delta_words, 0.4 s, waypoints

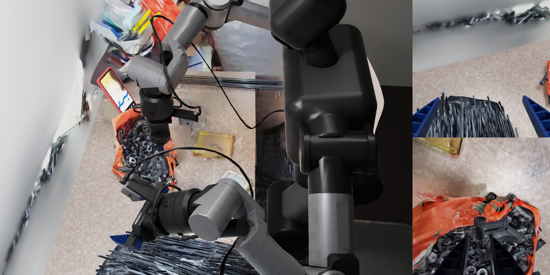R -151 1034 887, -1 100 0, 18 0 -98, 25. L -194 898 560, -76 58 29, 34 -2 94, 102. Camera 1133, -1 74 67, 100 1 0

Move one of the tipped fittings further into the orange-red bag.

R right 2 down 20 near 1 tipaway 0 open 1
